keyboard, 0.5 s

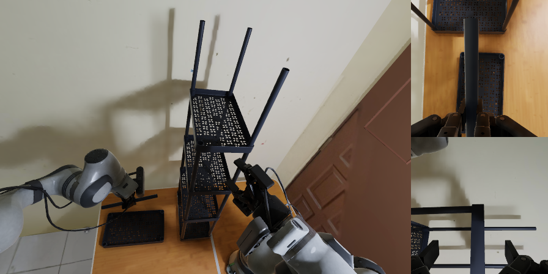R 142 409 323, -60 0 80, 0 -100 0, 88. L -179 863 450, 24 97 8, 19 4 -98, 16. Camera 1174, 12 67 73, 99 -17 0

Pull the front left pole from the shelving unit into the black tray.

R> a1 L> d3 f136 w6 k4 e2 j12 x16
